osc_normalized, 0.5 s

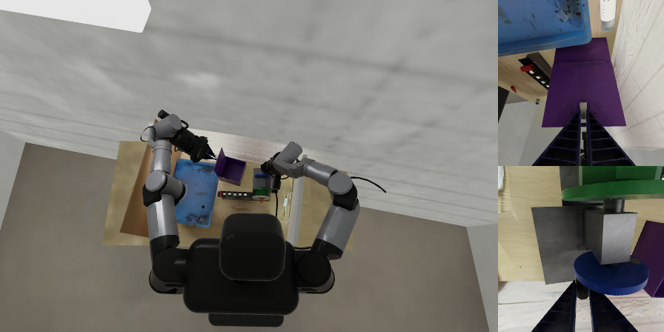R 433 -112 90, 0 17 -99, 2 99 17, 17. L 471 155 186, -14 -56 -81, 96 -27 2, 9. Camera 66 -12 1362, 30 0 -95, 2 -100 1

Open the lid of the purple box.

[0.000, 0.000, 0.000, 0.000, 0.000, 0.000, 1.00, -0.031, -0.057, -0.009, -0.054, 0.007, 0.017, 1.00]
